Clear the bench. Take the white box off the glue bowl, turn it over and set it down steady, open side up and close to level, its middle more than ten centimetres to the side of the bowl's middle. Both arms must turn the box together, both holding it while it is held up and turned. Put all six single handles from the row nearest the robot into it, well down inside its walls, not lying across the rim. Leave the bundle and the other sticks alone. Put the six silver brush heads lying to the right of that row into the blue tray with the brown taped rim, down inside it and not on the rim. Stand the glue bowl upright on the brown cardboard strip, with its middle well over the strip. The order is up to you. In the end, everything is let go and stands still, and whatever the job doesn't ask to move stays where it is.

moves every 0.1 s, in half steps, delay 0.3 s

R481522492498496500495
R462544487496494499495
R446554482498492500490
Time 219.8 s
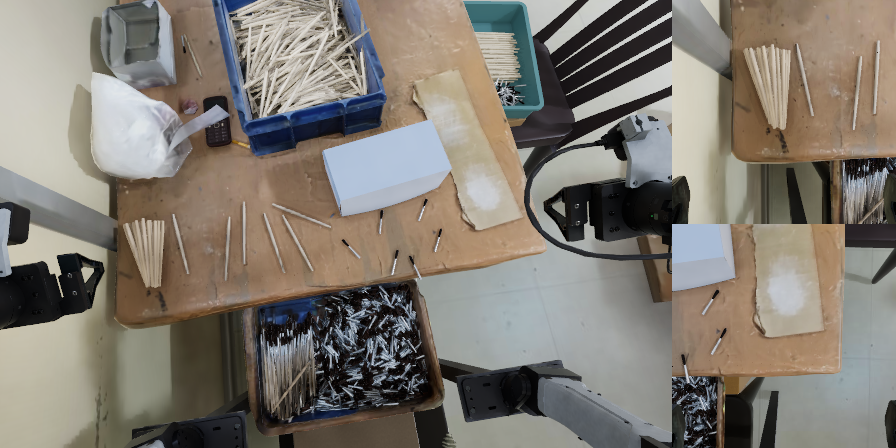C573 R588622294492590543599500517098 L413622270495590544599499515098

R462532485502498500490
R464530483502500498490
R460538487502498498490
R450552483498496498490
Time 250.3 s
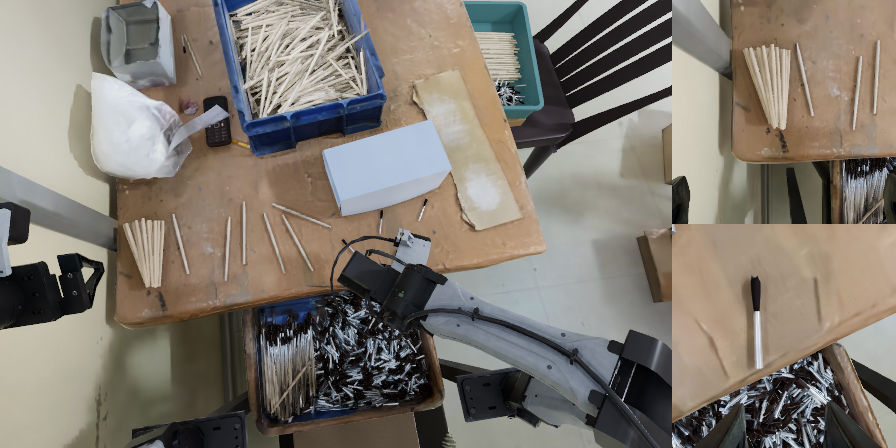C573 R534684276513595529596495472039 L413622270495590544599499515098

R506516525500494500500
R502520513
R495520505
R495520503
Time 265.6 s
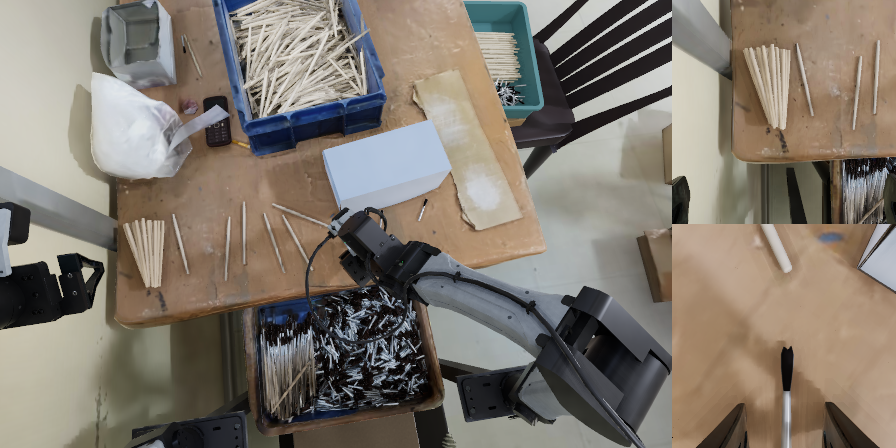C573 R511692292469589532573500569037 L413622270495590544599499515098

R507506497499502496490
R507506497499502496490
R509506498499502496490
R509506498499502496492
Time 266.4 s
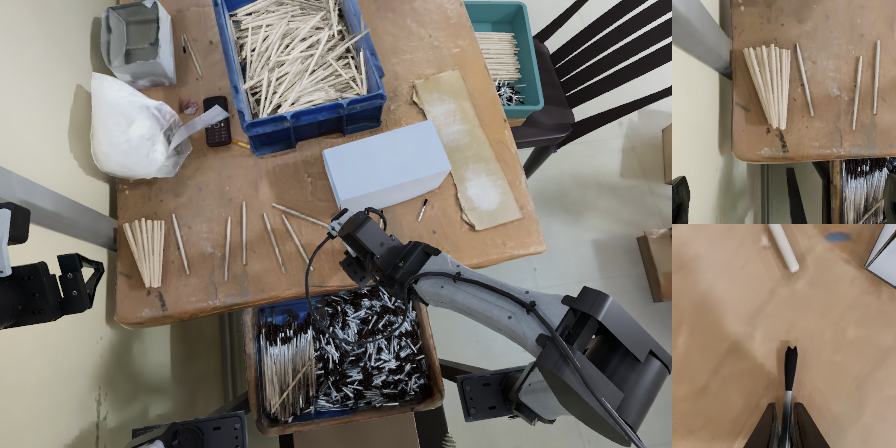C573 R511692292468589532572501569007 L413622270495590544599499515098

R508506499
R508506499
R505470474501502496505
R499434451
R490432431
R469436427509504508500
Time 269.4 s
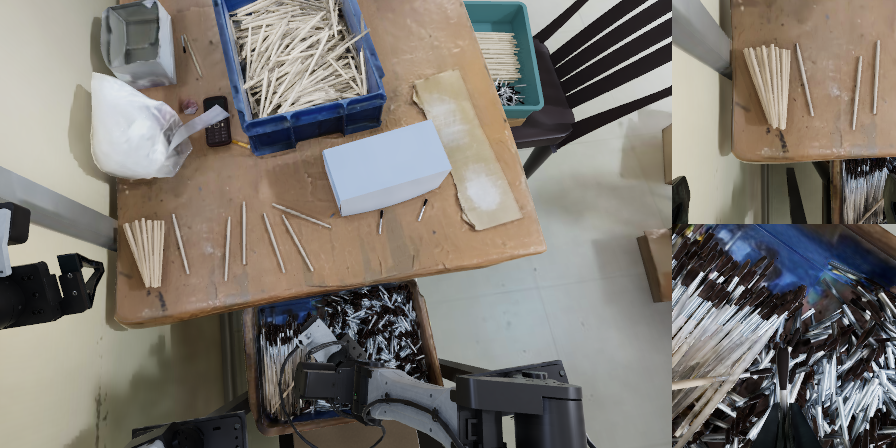C573 R496714243471591530572501570004 L413622270495590544599499515098

R480528498507504505500
R480522498507504505500
R476512500507504507500
R473506501507504507500
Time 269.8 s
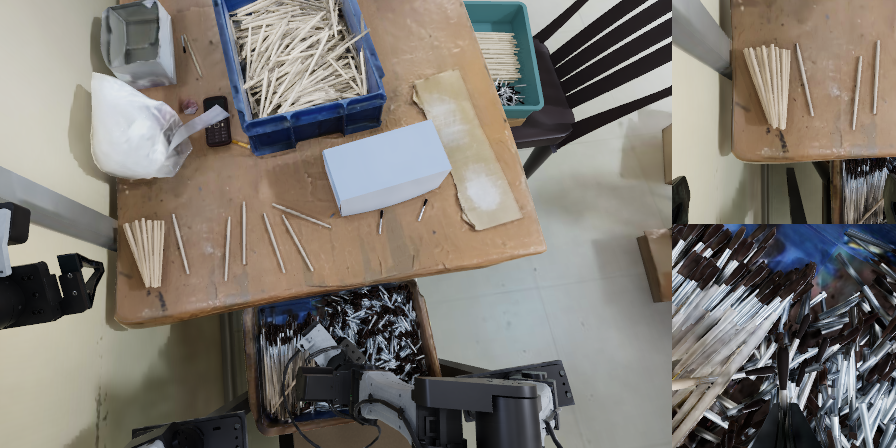C573 R497723241473591530572499569004 L413622270495590544599499515098

R471504501505502507500
R469502501504502509500
R465500500506502511500
R465500500506502509500
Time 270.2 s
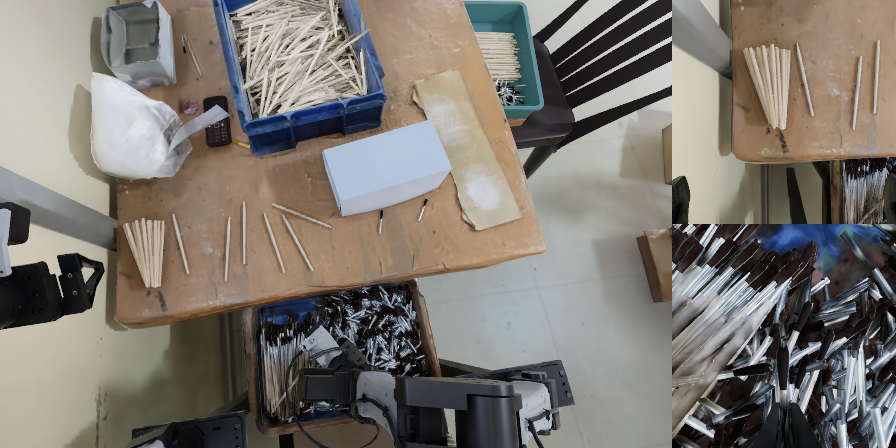C573 R498729241474592530572498569004 L413622270495590544599499515098

R468496498504502509500
R467490500504502509500
R471490501505504507500
R471488501505504507500
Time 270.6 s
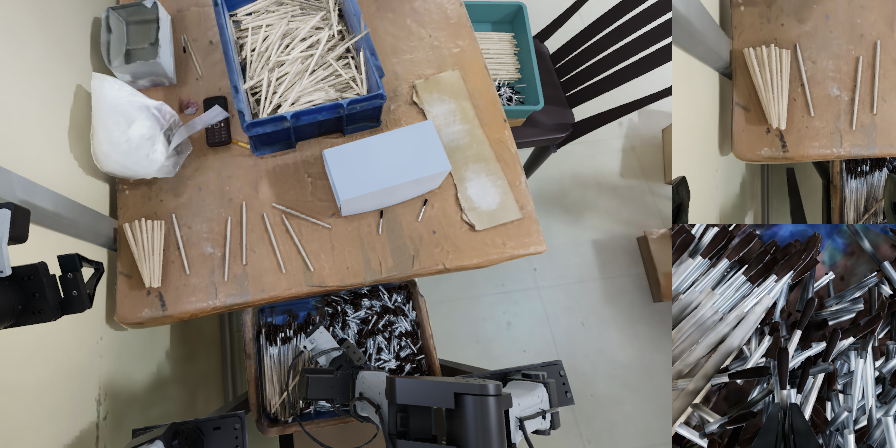C573 R498731241474592530572498569004 L413622270495590544599499515098

R471488501505502507500
R473488501505502507500
R473488501505502507500
R473488501505502507500
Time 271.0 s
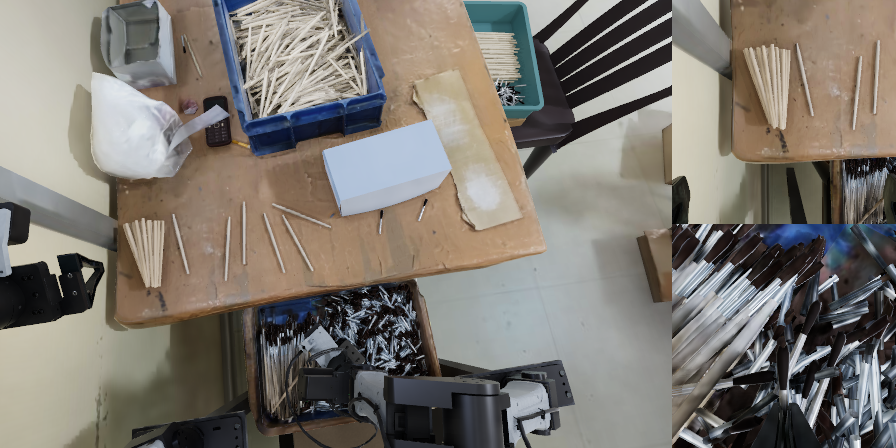C573 R497731241473591530572498569004 L413622270495590544599499515098

R473486501505502507500
R473486501505502507500
R478488500505502507500
R480490500505502507500
R482490501505502505500
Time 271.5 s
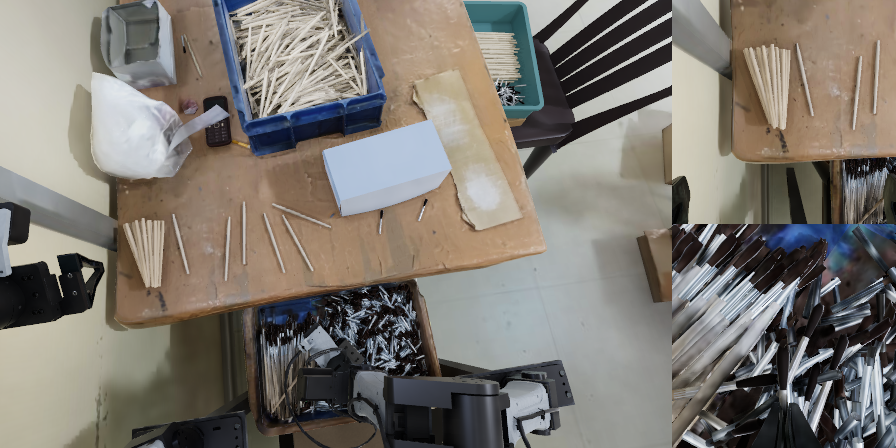C573 R497731241473591530572499569004 L413622270495590544599499515098

R482490501505502505500
R482490501503502505500
R482490501503502507500
R482490501503502507500
R482490501503502505500
R482490501503502505500
R482490501503502507500
R482490501503502505500
R484490501503502505500
R482490501503502505500
R482490501503502505500
R482490501503502505500
R484490501503502505500
R484490501503502505500
R487492502
R488494500
R488492500
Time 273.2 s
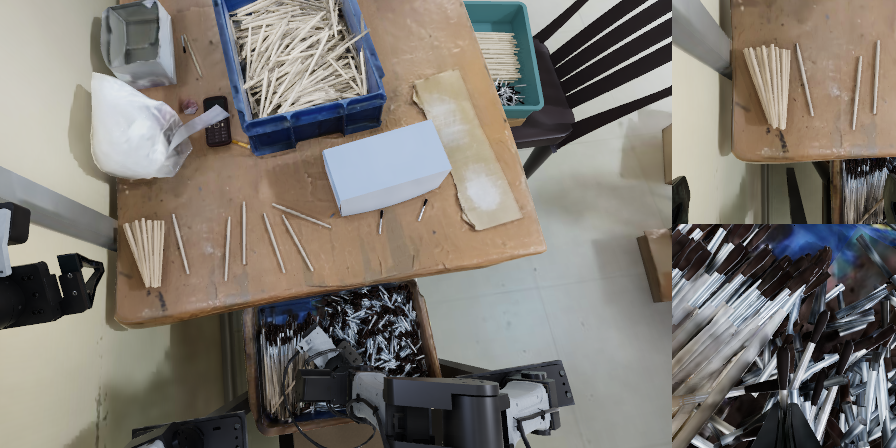C573 R495731241472591531573499569004 L413622270495590544599499515098

R497450506503502505528
R506408509504502503528
R515374519504508509516
R517358528507514516500
R536374535510528512500
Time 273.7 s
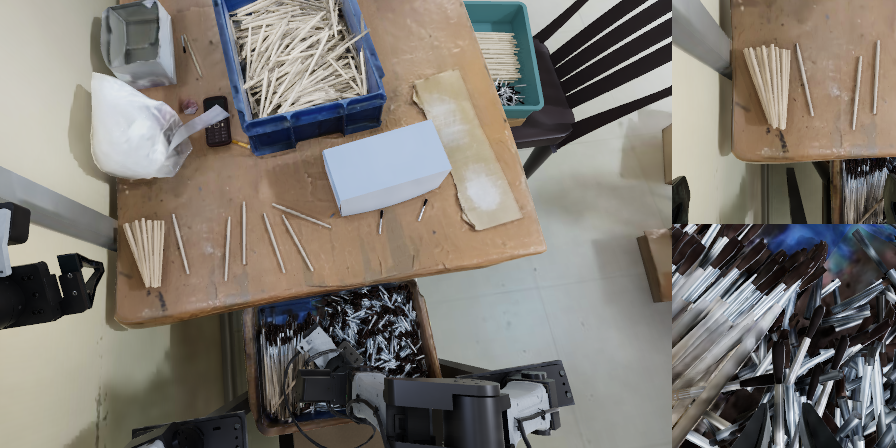C573 R497729241475592531573497569023 L413622270495590544599499515098

R551388542513540508500
R555392545514548511500
R553390546516552513500
R553390552518554515500
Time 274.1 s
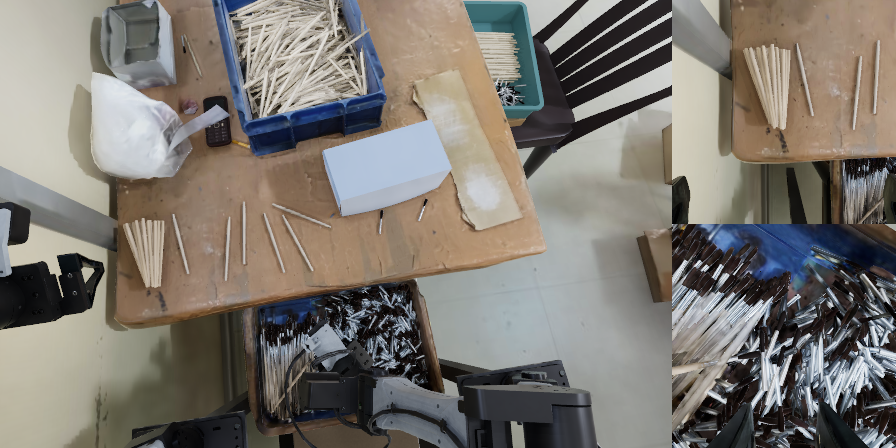C573 R501709243475590535577497564032 L413622270495590544599499515098

R549390556517556517500
R537394574519556520500
R527398588520554522500
R519422599519550520500
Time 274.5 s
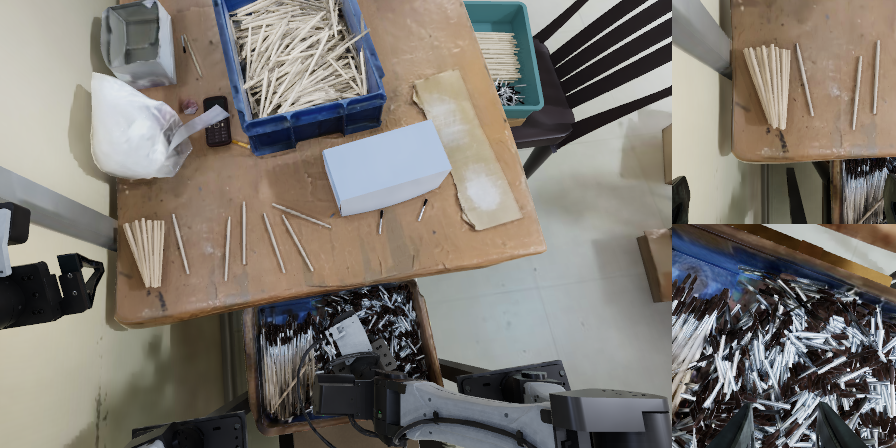C573 R513695248486588545589492545032 L413622270495590544599499515098

R517444599517544517500
R513460586516536513500
R513470584514534511500
R510476587515534509500
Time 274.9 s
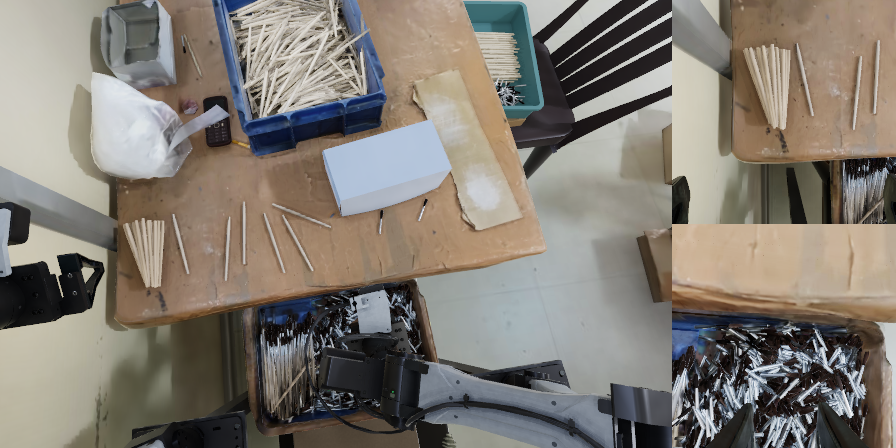C573 R519684260495585553598494519032 L413622270495590544599499515098

R511482583513532506500
R509484587513526506500
R506482591513520506500
R508482591511516504500
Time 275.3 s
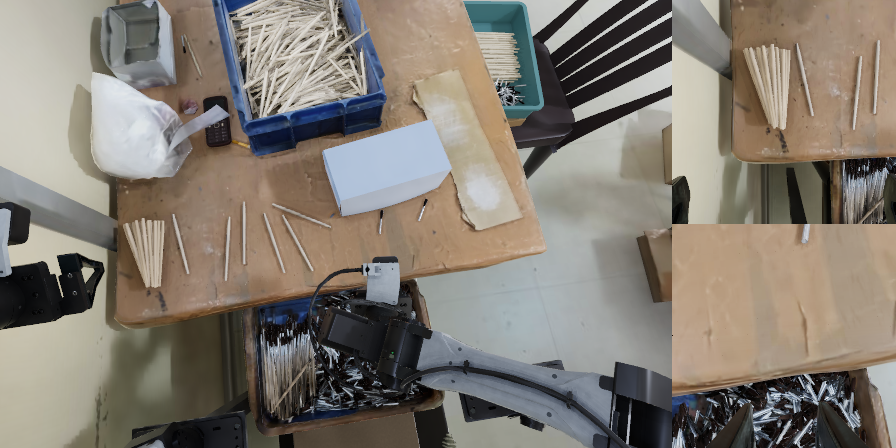C573 R523682273503582557600496500032 L413622270495590544599499515098

R510486591510508500500
R510486591508502499500
R511488585507498497500
R505488562
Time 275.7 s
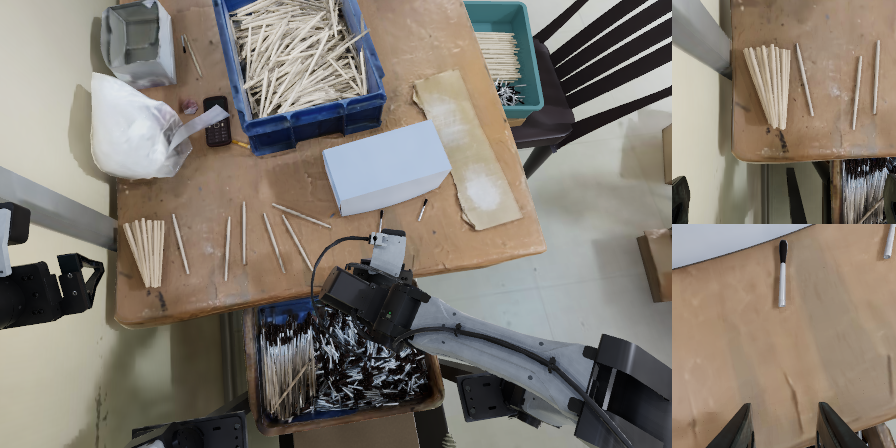C573 R525682286508580559599500487032 L413622270495590544599499515098

R499496549500494498500
R495504540
R495506540
R496504534
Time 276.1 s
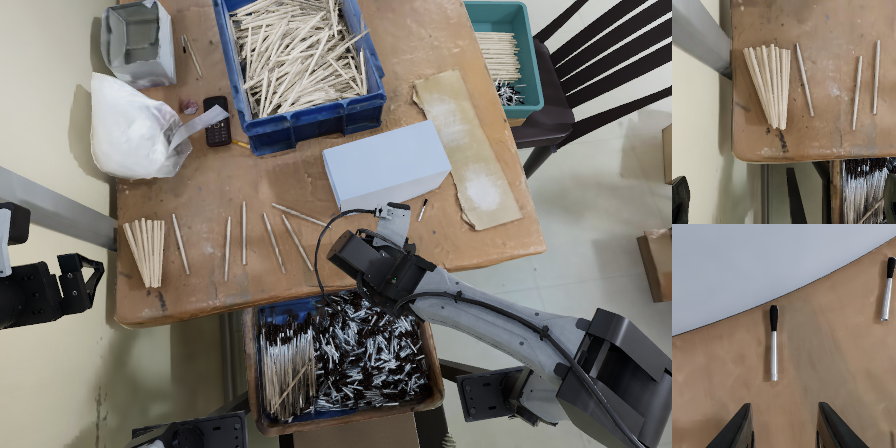C573 R528682298510579561599499485032 L413622270495590544599499515098

R495500530
R495496530
R495496528
R495496528
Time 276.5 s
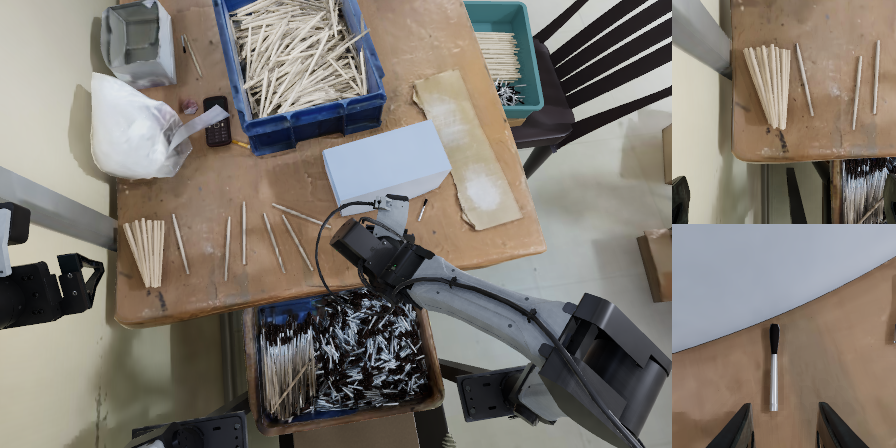C573 R528685302510579560599498486032 L413622270495590544599499515098

R495496528
R494494523
R492492519
R491488515503498505500
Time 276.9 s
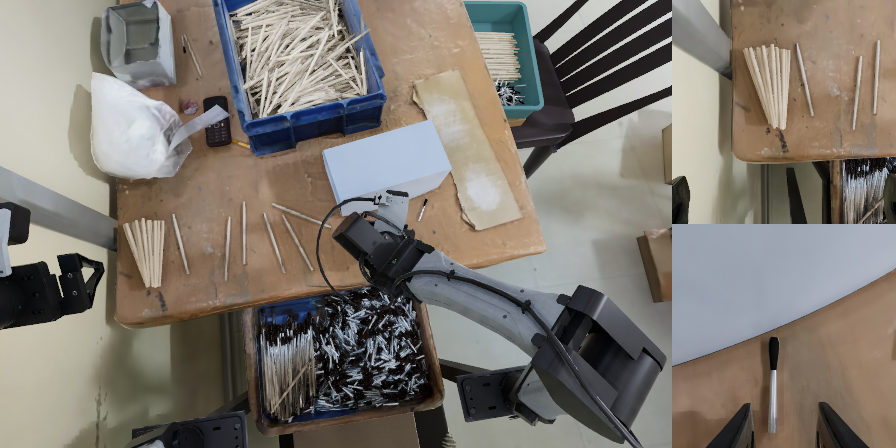C573 R529687305510579560599498487032 L413622270495590544599499515098

R491486515505500505500
R493486515503500505500
R494488513
R494488513
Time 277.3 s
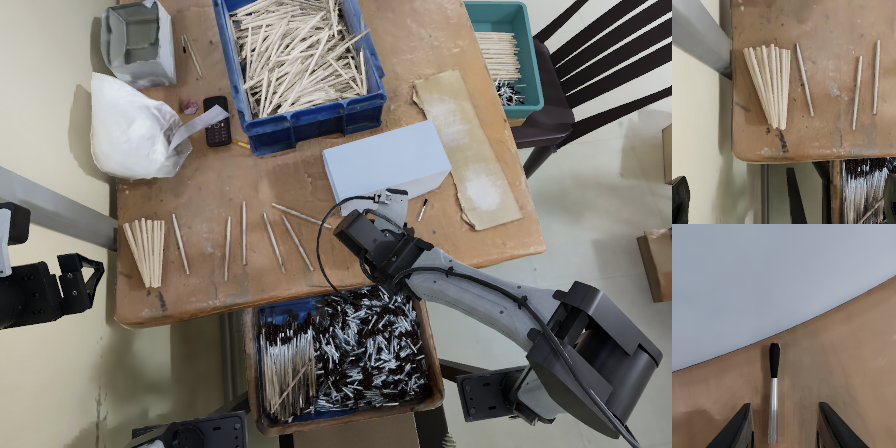C573 R529688306510580560599498487032 L413622270495590544599499515098

R494488513
R494488513
R494488513
R494488511
R497492508
R497496504
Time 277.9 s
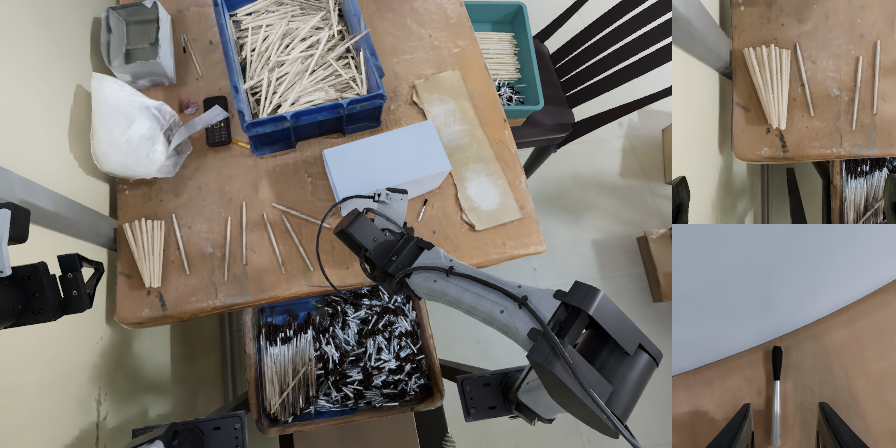C573 R528687306509579560599498487032 L413622270495590544599499515098

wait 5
R500508502
R501516504
R504522501
R507526495
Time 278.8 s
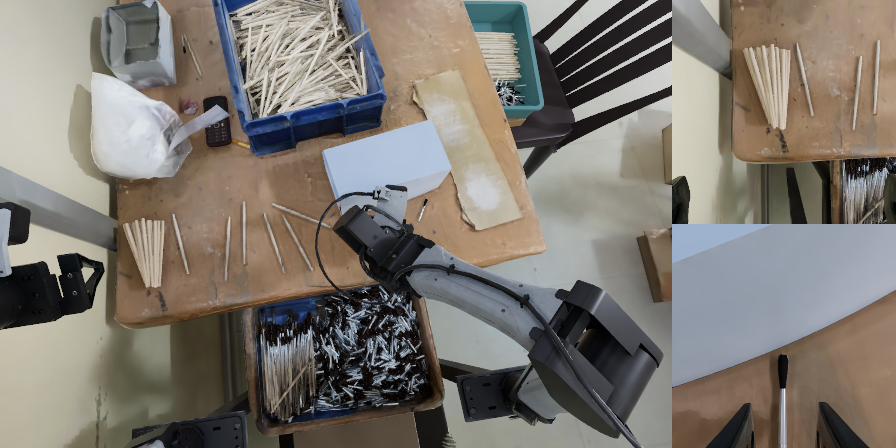C573 R527686307508579561599500487032 L413622270495590544599499515098

R510528492
R510530490
R514534488497500495500
R517534485495500493500
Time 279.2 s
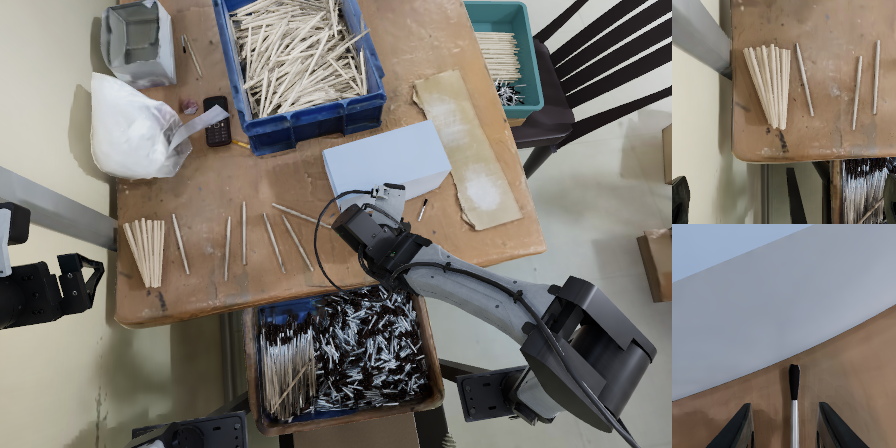C573 R526687309507578562599502487032 L413622270495590544599499515098

R519532483493500493500
R520528481493500493500
R519524483495500493500
R519524483495500493500
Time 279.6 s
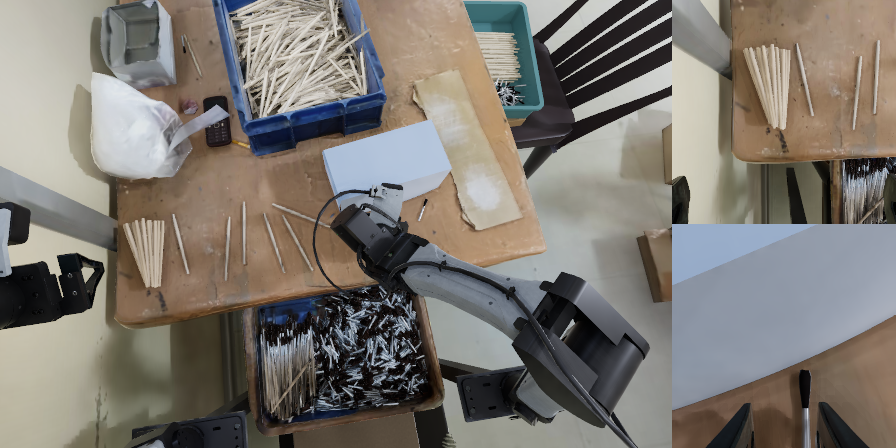C573 R525689310506577563599503487032 L413622270495590544599499515098

R519524483495500493500
R519524483495500493500
R519524483495500493500
R522524482493502493500
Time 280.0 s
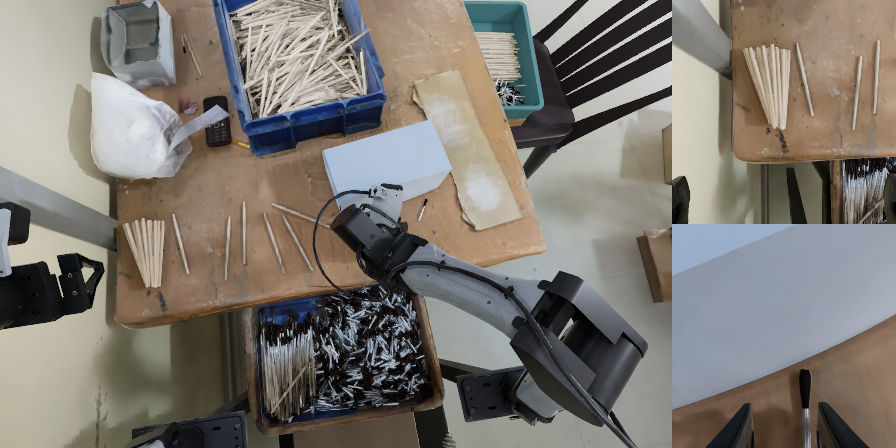C573 R525689310506577563599503487032 L413622270495590544599499515098

R522524482493502493500
R520524481493500493500
R520524481493500493500
R520524481493500493500
R520524481493500493500
R520524481493502493500
R520524481493502493500
R519522483495500493500
R519522483495500493500
R520522481495500493500
R520522481495502493500
R520522481495500493500
R519520483495500493500
R519520483495500493500
R519520483495502493500
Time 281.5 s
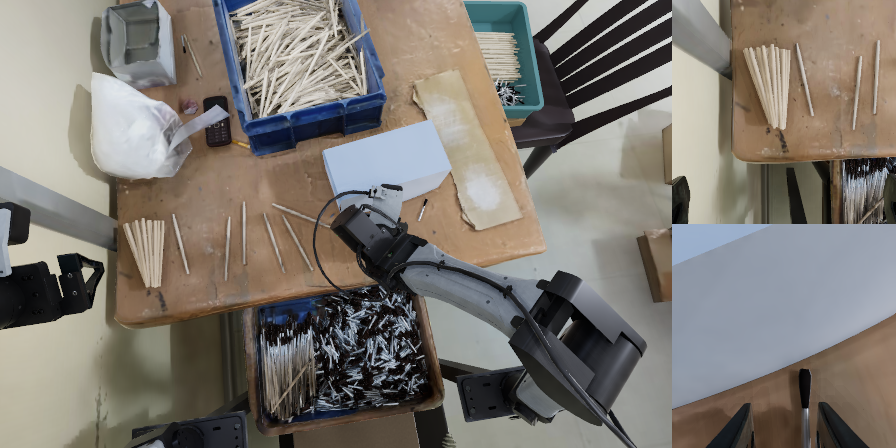C573 R525690310506577563599503487032 L413622270495590544599499515098

R519520483495502493500
R519520483495500493500
R519526483495500493500
R519532483495500493500
R519538483495500493500
R522540482493502493500
R522536482494502491500
R522528482495500493500
R520526481495500493500
R522526480493500493500
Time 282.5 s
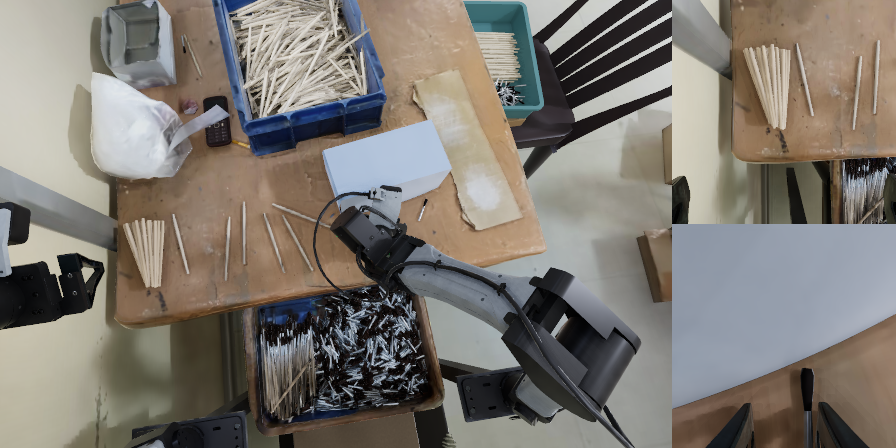C573 R525692310506577563599503487032 L413622270495590544599499515098

R522526480493500493500
R522526480493500493500
R522526480494500491500
R522526480494500491500
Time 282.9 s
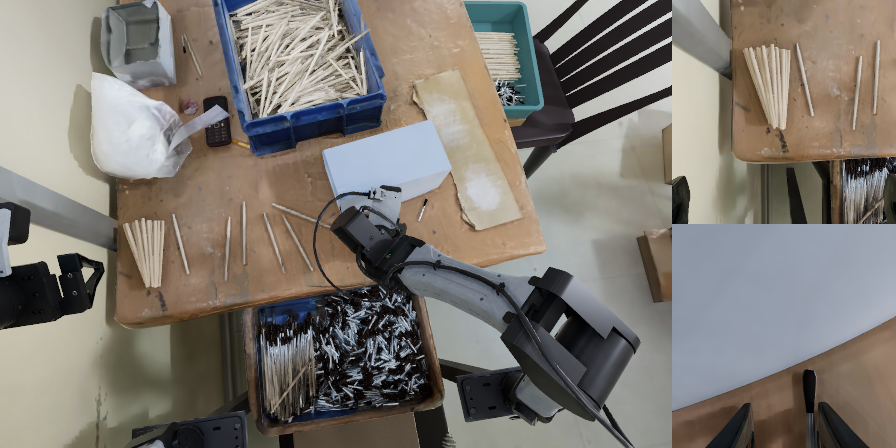C573 R525692310505577564599504487032 L413622270495590544599499515098

R522526480493500493500
R522526480493502493500
R522526480493502493500
R522526480493500493500
R522526480494500491500
R522526480494500491500
R522526480493500493500
R522526480493500493500
R522526480493500493500
R522526480493502493500
R522526480494502491500
R522526480493500493495
R522526480493500493495
R520526479493500493490
R518526479491500492490
R516524481491500494490
R512524480491498496490
R512524480491498496492
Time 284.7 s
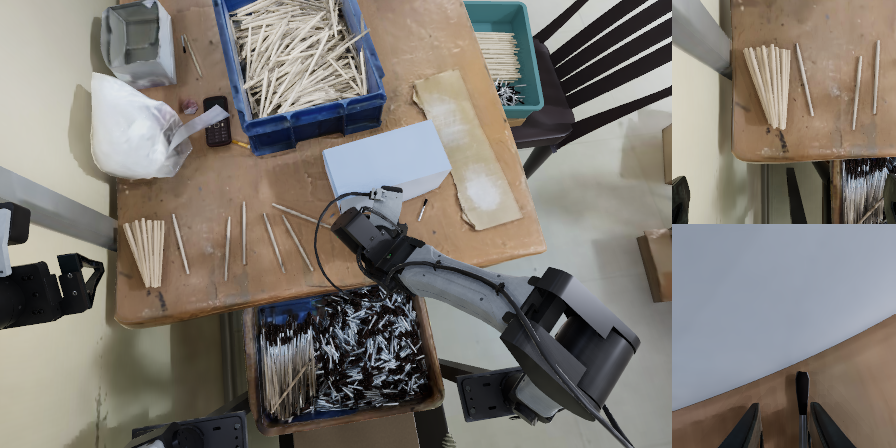C573 R526692310507576564599502487022 L413622270495590544599499515098

R512524480491498496494
R512524480491498496495
R512524480491500496495
R512524480491500496500
